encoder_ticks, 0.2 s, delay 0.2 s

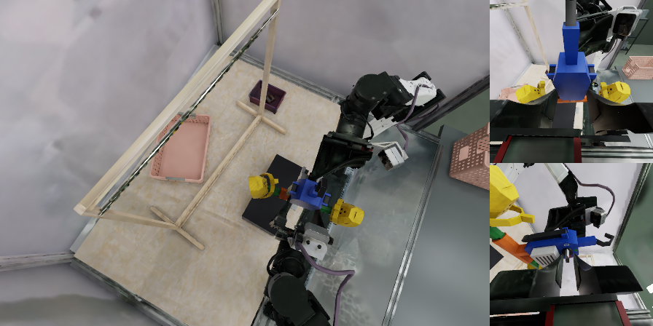R joints 52 69 98 -36 -45 -86, 126 15 496, -13 99 -10, 15 12 98, 23. L joints -27 55 85 -33 56 2, 125 83 454, 11 -99 -2, -99 -11 0, 62. Camera 206 209 1007, 14 -27 -95, -89 -46 0
2638,2837,3159,1635,1531,1070,23,1740,2673,3013,1673,2690,2071,62

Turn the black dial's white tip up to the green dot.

2642,2830,3144,1651,1543,1072,22,1740,2673,3013,1673,2690,2071,22
